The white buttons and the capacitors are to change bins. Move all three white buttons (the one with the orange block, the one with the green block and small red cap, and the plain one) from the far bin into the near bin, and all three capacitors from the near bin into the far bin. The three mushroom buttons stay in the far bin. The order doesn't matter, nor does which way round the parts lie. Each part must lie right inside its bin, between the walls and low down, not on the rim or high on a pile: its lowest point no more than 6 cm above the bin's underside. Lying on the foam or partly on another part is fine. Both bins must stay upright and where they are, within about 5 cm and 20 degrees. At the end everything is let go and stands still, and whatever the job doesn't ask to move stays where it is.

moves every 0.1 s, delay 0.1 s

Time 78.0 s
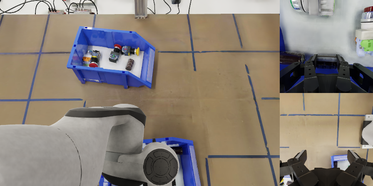C566 R591605293501600497501497400085e591533175 L510688272502598519401504489039e445538236

hold
hold
hold
hold
hold
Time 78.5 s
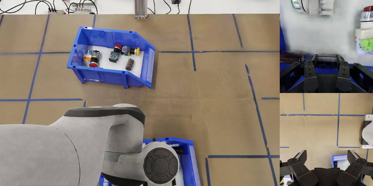C566 R591605293501600497501497400085e591533175 L510688272502598518401504489039e444538236

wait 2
L498493499
L496486498
L497466494500497499490
L497449491500494499490
L500428488500489498490
L502414485500486498490
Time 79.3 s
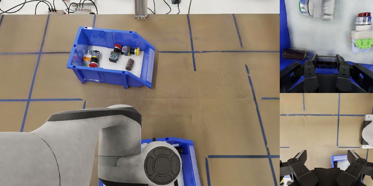C566 R591605293501600497501497400085e591533175 L511678270501599516401504483039e436533230

L495410500500481498490
L489413515500477497490
L480439545499477497490
L475464569499477497490
L474487587498478497490
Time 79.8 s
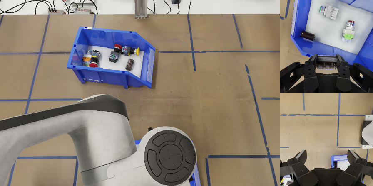C566 R591605293501600497501497400085e591533175 L507650273500599516408506461039e420525217

L476502594497479498490
L480508595497481498490
L484511595497481499490
L487512596497482499490
L487512597497482499490
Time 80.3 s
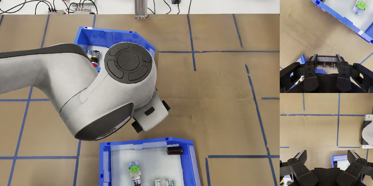C566 R591605293501600497501497400085e591533175 L494645304500599514422509438039e420526224

L487511599497482499490
L485511600497481499490
L484511601497481500490
L483512602497481500490
L484523600497480500490
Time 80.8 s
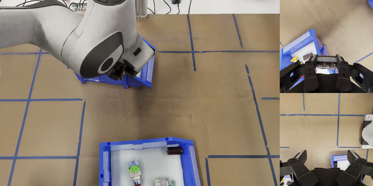C566 R591605293501600497501497400085e591533175 L485645336501600510439508421039e426532240

L484534598497478499490
L489560580497476499490
L494581562497474500490
L501592540498475501490e523558556
L506593526499478501490e522555547
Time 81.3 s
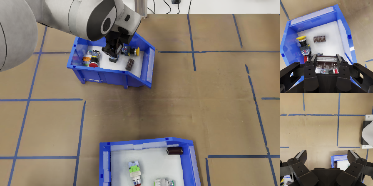C566 R591605293501600497501497400085e591533175 L477661362502600504465504406039e433546260

L508579519500483500490
L507564516501488500490
L506544516502492500490
L505532515503495501490
L504520515503496501490
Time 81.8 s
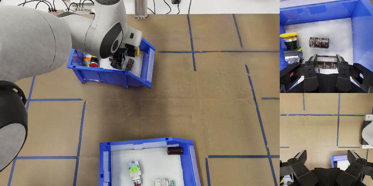C566 R591605293501600497501497400085e591533175 L478682363501600502476502403039e437557269

L504514514503496501490
L504512513503496501490
L503512513502496501490
L503512512502496501517
L503513512502497501517
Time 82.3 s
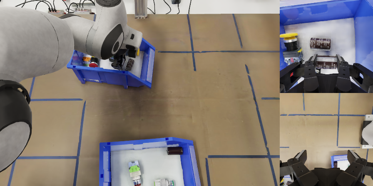C566 R591605293501600497501497400085e591533175 L478683364501600502477502403039e437559270

L502512511502498501517
L501510508502499501511
L500507505
L499502503
L498498501
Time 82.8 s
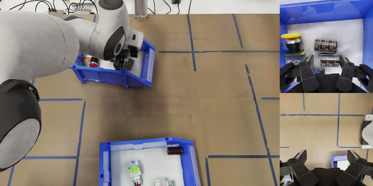C566 R591605293501600497501497400085e591533175 L479687366502600504480504402055e439562272

L498496500
L498496499
L498497498
L498497497
L498497497
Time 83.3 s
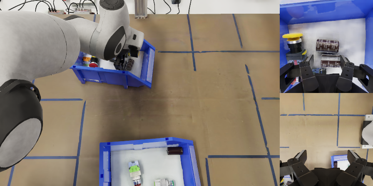C566 R591605293501600497501497400085e591533175 L479687367501600505479505402055e439562272

L498497497
L498497497
L498497497
L498498497
L498498497
L498499496
L498500496
L498500497
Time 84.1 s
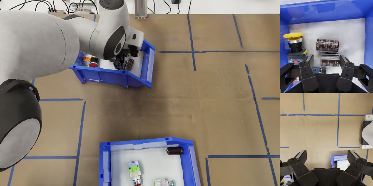C566 R591605293501600497501497400085e591533175 L479686367501600505479505402055e439562272

hold
hold
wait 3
L500494498
L499488496
L486478499500499501522
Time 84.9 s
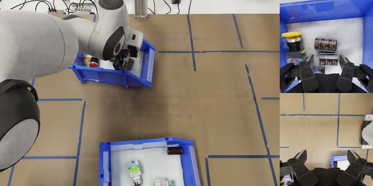C566 R591605293501600497501497400085e591533175 L479685366501600504479504402055e438560271

L473470502500499503522
L449472509501498505520
L432477515502498506507
L425485516502498507500
L425491515501499506500
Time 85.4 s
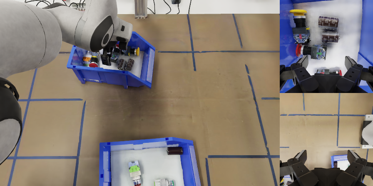C566 R591605293501600497501497400085e591533175 L464676370495600506482505402078e434556269

L438495512501501505500
L450496511501502504500
L468498508501502503500
L481498507501503501500
L493499505500503500500
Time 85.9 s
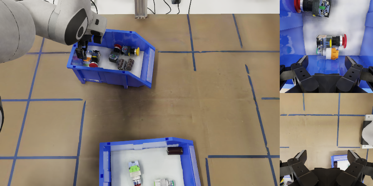C566 R591605293501600497501497400085e591533175 L441674375487599508486506401078e429553269

L499500503500504499500
L501500503500504499500
L501500503500504499500
L501500503500504499500
L501500503500504499500
L501500503
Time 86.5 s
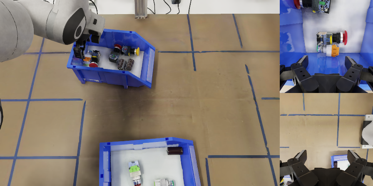C566 R591605293501600497501497400085e591533175 L440674375486599508484505401078e429553269

L501500503
L502500502
L503501502
L503501502
L503501501
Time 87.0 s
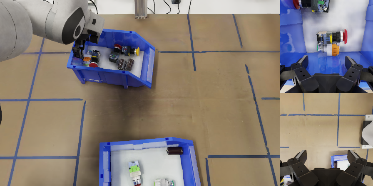C566 R591605293501600497501497400085e591533175 L440673375487599508482506402078e428553269

L502501501
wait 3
L501506501499500501500
L501512500498501501500
L501521500497502502500
L501530500496503503500
L500533501496502503500
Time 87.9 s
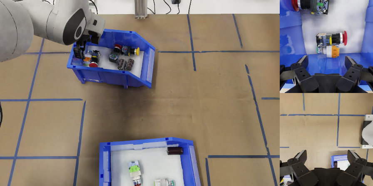C566 R591605293501600497501497400085e591533175 L441676375487599507481504402078e429555270

L500534503497502503500
L500531504498501502500
L500529505
L500524505
L499521505
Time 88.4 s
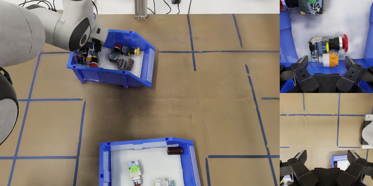C566 R591605293501600497501497400085e591533175 L441685374485599504479501402078e430559273

L499516505
L500511505
L500508505
L501506505
L501506505501500501460
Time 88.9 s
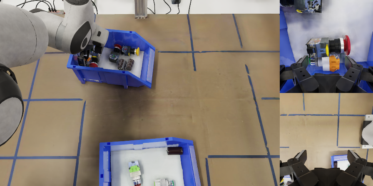C566 R591605293501600497501497400085e591533175 L440688374485599504479501402078e430561275

L500506504501500501460
L500506503500500501460
L500504502500500501460
L500503501500500501460
L499503500500500501460
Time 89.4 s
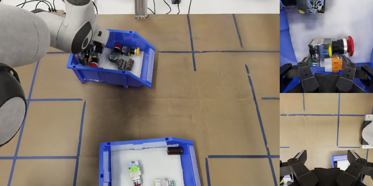C566 R591605293501600497501497400085e591533175 L441689375485599505479502402061e431562275

L499502500
L499502499
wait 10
L499494497
L498488495
L499472495
L499455494
L507433489500507501490
L514415484499514501490
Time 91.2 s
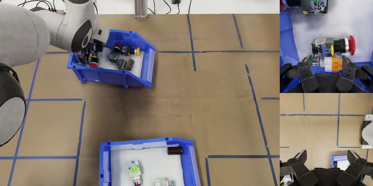C566 R591605293501600497501497400085e591533175 L441686376485599506479502402061e431560274

L526409468499520501490
L534412452499524501490
L541429432499525501490
L543445417498524501490
L542464407498522501490
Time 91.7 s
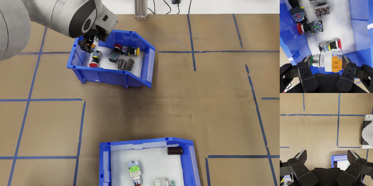C566 R591605293501600497501497400085e591533175 L455660370487599510456504410061e429547262

L540476403498520501490
L538484403499519500490
L537488405500518500490
L536489406501517500490
L535489407501516500490
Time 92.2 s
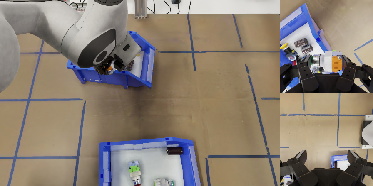C566 R591605293501600497501497400085e591533175 L474654340489599510435501424061e428535245

L535489408502515500490
L535489410502515500490
L534489411502514500490
L533489413502514500490
L533489414503514500490
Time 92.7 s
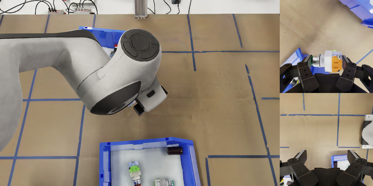C566 R591605293501600497501497400085e591533175 L493654310492599511421500439061e427530233

L532490416503514500490
L532492417503515500490
L531494419503515500490
L530504422504517500490
L529513426504519500490
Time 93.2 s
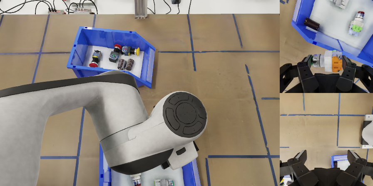C566 R591605293501600497501497400085e591533175 L512654279495599512410500456061e429528225

L523535439503522500490
L518555451502525500490
L509570472501523500490
L501577486500520501490
L496568496500513501490
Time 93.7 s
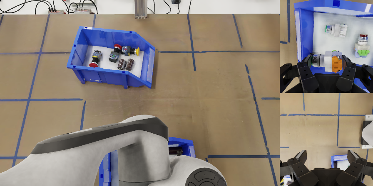C566 R591605293501600497501497400085e591533175 L523668259500599516401502485061e437532226

L494555501501508501490
L496535502502503500490
L500520502e512510510
L501506500e503504504
L500498500
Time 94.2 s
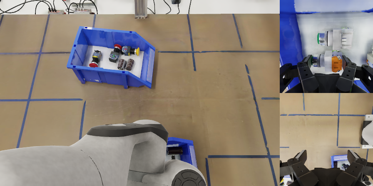C566 R591605293501600497501497400085e591533175 L522688259500599515400501495061e449540234

L499496500
L497497499
L497497499501500500516
L496498499501500500516
L496498499500500500516
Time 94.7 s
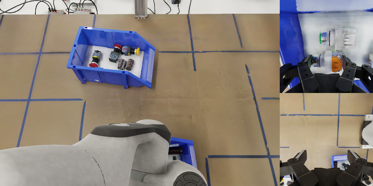C566 R591605293501600497501497400085e591533175 L523688259501599516400502495064e449540235

L496498499500500500510
L496498499
L496498499
L496499498
L496498498
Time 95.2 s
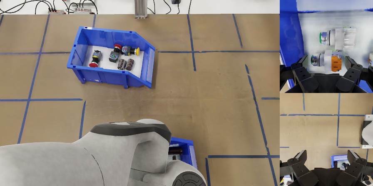C566 R591605293501600497501497400085e591533175 L522688259501599516400502495077e449540235

L497498499
L498497500
L499497500
L499496501
L500496501
L499497501
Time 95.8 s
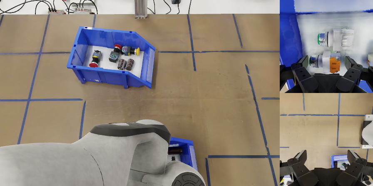C566 R591605293501600497501497400085e591533175 L522688258501599516400501495077e448540235

L499498500
hold
hold
hold
hold
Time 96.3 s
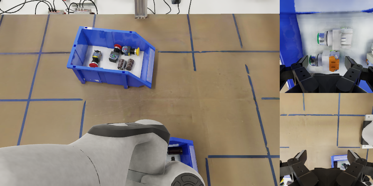C566 R591605293501600497501497400085e591533175 L521687258501599516400502495077e447539234

hold
L499494500
L497489499
L497471498500500500489
L496455498500500500489
L498434497499500501490
L499420498
L498411497
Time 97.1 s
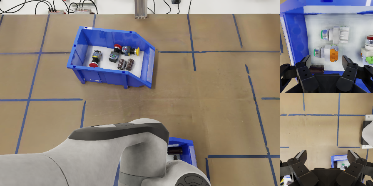C566 R591605293501600497501497400085e591533175 L522676258501599516400502493066e440534230

L498409496
L507414498499503500500
L518419502498505500500
L538455513496507500500
L554489522494508500500
